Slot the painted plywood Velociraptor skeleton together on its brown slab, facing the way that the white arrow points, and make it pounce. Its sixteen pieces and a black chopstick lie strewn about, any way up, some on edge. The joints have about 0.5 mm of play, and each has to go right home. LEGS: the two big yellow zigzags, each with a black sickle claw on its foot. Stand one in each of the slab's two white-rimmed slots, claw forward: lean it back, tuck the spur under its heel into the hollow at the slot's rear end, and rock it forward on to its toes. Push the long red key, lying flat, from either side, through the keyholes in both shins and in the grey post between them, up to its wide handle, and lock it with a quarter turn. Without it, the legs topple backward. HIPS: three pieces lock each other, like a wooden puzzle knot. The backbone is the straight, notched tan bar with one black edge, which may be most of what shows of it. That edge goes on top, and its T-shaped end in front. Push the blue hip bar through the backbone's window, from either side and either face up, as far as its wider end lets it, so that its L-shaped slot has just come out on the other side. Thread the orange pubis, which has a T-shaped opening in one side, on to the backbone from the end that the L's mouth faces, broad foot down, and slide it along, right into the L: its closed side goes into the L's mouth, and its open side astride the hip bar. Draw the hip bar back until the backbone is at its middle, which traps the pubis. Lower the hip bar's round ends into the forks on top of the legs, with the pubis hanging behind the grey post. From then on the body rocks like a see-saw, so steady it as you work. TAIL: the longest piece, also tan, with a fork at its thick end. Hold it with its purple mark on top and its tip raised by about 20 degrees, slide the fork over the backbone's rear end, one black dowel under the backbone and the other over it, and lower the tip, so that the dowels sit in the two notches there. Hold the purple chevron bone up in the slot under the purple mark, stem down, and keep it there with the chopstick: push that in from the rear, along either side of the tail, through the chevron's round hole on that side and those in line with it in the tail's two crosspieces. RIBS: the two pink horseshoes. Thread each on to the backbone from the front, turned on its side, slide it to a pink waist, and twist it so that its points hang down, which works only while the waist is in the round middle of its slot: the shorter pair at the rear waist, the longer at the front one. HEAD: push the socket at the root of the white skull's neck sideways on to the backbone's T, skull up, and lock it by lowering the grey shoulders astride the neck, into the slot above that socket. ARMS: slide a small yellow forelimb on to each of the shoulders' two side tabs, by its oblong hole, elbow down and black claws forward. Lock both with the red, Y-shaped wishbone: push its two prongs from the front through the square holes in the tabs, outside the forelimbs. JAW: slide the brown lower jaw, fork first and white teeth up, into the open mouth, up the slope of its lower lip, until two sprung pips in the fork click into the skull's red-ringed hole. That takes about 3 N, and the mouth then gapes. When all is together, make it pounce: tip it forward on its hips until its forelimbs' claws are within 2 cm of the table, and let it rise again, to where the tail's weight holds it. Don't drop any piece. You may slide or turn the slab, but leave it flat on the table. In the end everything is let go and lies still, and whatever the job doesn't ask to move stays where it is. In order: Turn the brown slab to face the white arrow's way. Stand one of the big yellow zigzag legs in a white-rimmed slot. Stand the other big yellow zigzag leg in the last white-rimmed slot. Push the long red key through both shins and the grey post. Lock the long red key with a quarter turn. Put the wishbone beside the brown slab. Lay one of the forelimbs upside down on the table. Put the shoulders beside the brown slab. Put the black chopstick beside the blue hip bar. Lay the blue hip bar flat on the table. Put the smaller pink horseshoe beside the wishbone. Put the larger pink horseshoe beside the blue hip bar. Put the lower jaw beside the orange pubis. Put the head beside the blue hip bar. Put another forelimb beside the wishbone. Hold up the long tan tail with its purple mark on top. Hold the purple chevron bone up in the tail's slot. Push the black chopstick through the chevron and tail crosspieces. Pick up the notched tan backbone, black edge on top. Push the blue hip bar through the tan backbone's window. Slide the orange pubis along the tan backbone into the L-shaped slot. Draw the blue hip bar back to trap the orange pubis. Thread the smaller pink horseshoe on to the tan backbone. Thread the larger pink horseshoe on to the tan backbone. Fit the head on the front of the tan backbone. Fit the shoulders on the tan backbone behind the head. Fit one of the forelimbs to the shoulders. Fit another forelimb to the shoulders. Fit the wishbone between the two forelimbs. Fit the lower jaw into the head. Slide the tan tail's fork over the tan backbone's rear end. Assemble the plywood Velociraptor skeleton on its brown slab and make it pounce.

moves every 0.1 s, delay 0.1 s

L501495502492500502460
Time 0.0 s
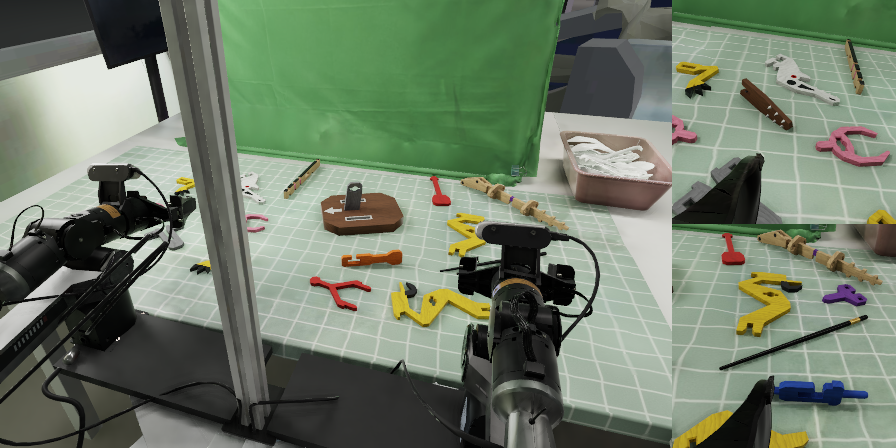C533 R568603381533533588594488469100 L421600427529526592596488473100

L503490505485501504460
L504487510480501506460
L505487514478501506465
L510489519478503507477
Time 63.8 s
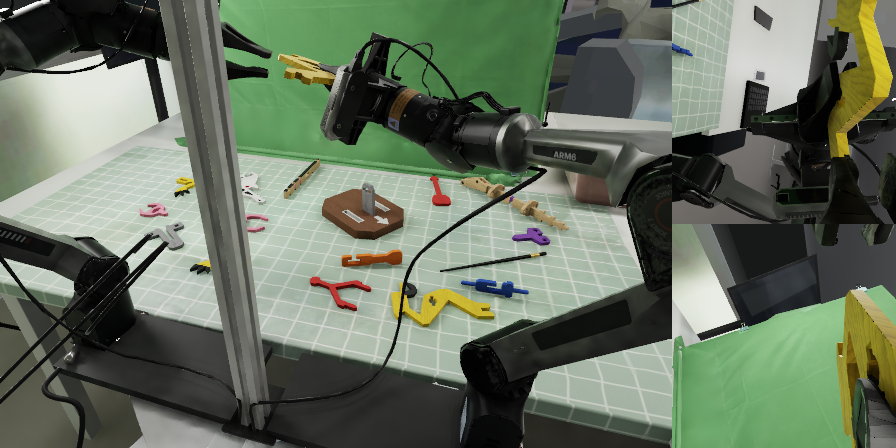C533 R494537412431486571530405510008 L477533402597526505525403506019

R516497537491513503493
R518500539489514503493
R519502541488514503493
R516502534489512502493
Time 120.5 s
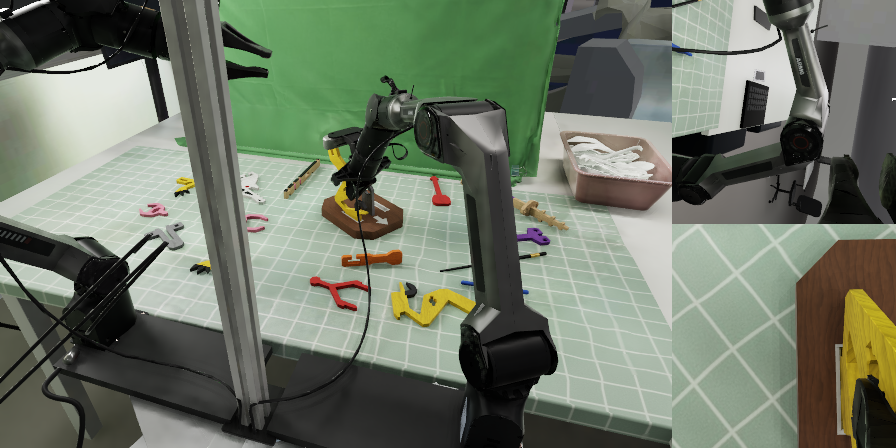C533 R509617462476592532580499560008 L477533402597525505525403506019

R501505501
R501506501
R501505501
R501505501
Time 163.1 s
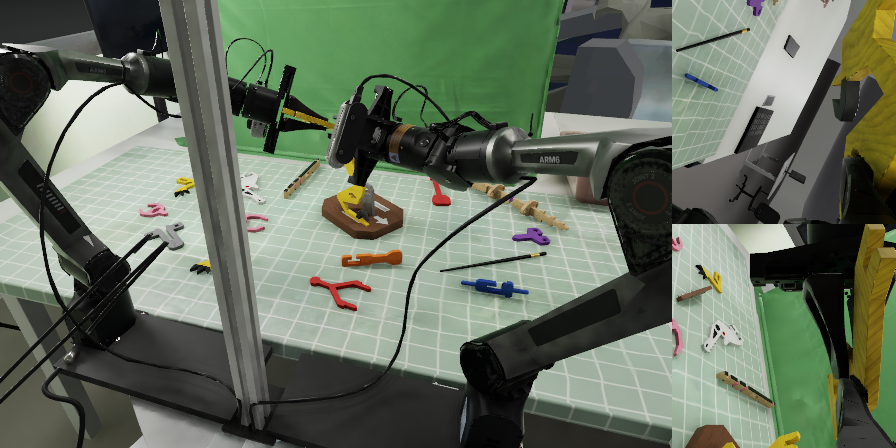C533 R498560417439513578528411537024 L495564429595531504527411536008

R495498508
R495498508
R495498508
R494499508
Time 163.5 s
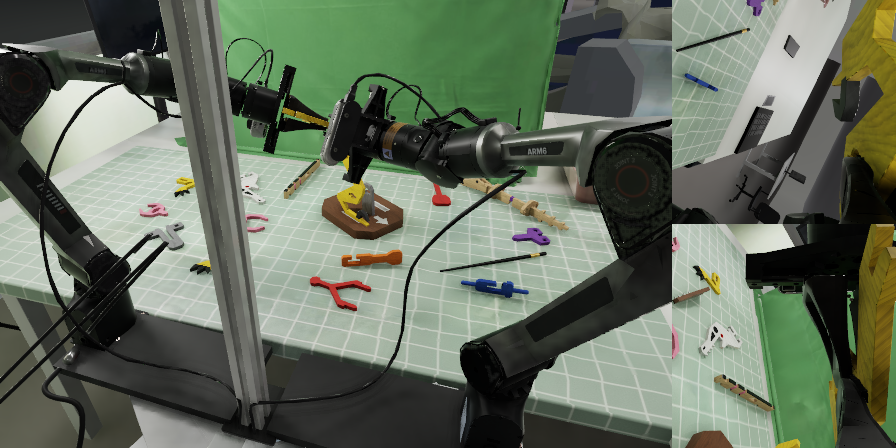C533 R497560420438513578528411537024 L495564429595531504527411536008

R494499508
R494498508
R495498508
R496498506
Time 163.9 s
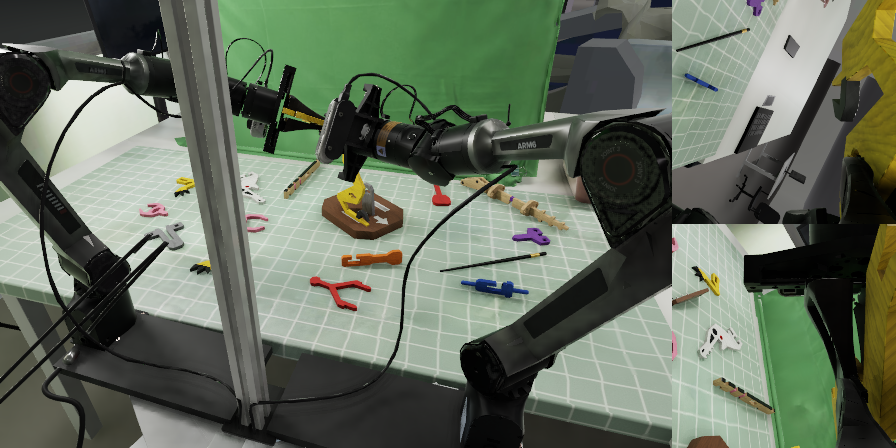C533 R495561422438513578528411537024 L495564429595531504527411536008

R498498504
R499498502
R499498502
R499498502
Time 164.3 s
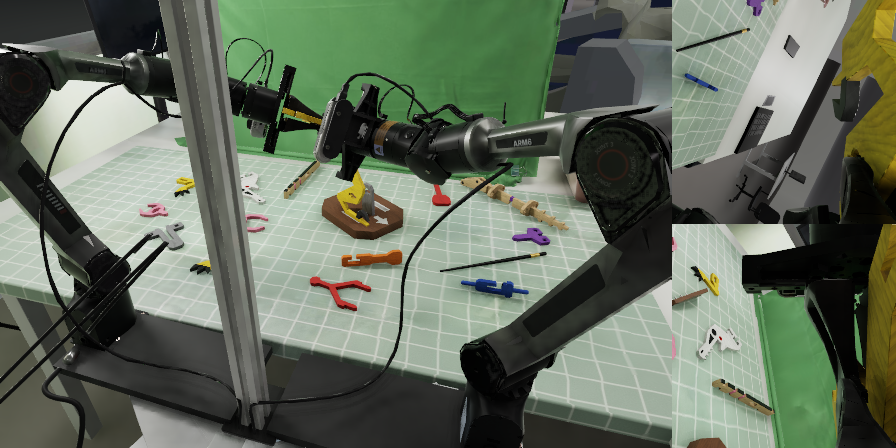C533 R494561423438513578528411537024 L495564429595531504527411536008

R499498502
R499498501
hold
hold
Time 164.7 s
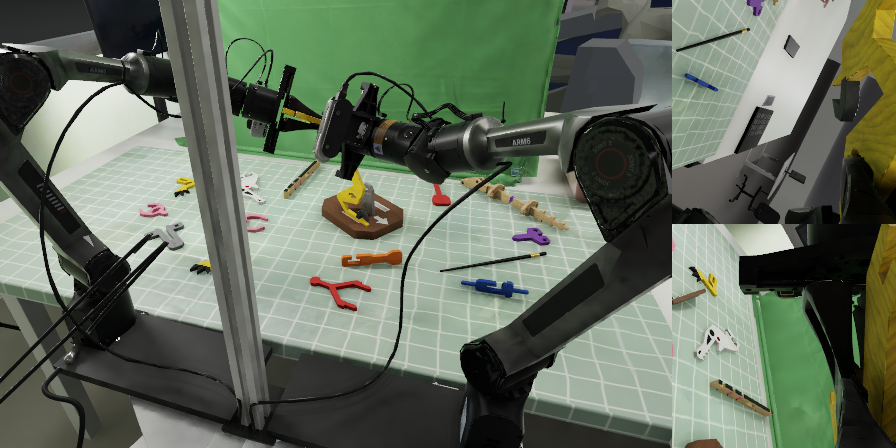C533 R494560423438512578528411536024 L495564429595531504527411536008

hold
hold
R501500500500500500476
R501500500500500500476
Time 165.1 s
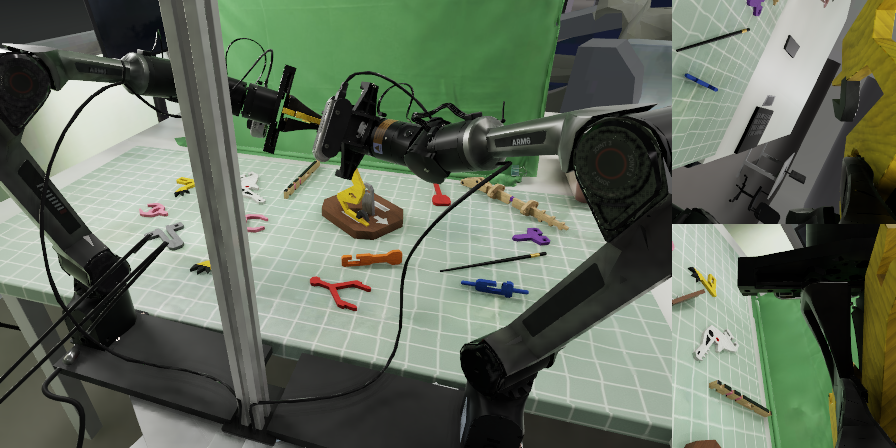C533 R494560423438512578528411536018 L495564429595531504527411536008

R500500500500500500490
R500500500500500500494
R500500500500500500494
R500500500500500500494
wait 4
L500500500500500500514
L500500500500500500513
